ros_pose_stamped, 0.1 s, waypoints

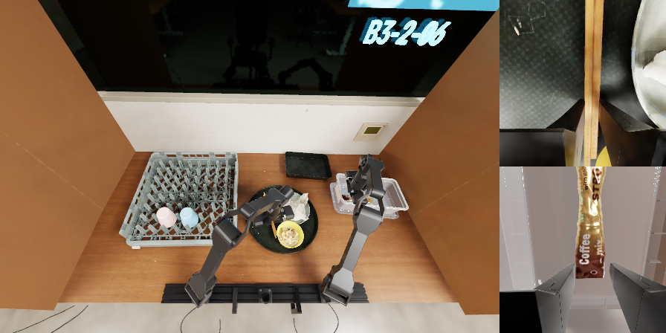R 430 -467 54, -1 -7 -100, -100 9 0, 33. L 288 -50 22, 1 -7 -100, 20 -98 7, 10. Camera -77 79 901, 63 -2 -78, 0 -100 2
right_pose: {position: {x: 0.4295, y: -0.4668, z: 0.0545}, orientation: {x: 0.673, y: -0.739, z: 0.022, w: 0.025}}
right_gripper: {position: 0.0326}
left_pose: {position: {x: 0.2879, y: -0.0504, z: 0.0223}, orientation: {x: 0.994, y: 0.100, z: -0.001, w: 0.036}}
left_gripper: {position: 0.0103}

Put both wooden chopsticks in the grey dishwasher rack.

right_pose: {position: {x: 0.4288, y: -0.4662, z: 0.0949}, orientation: {x: 0.673, y: -0.737, z: 0.062, w: 0.009}}
right_gripper: {position: 0.0346}
left_pose: {position: {x: 0.2960, y: -0.0195, z: 0.0695}, orientation: {x: 0.995, y: 0.098, z: -0.002, w: 0.037}}
left_gripper: {position: 0.0064}
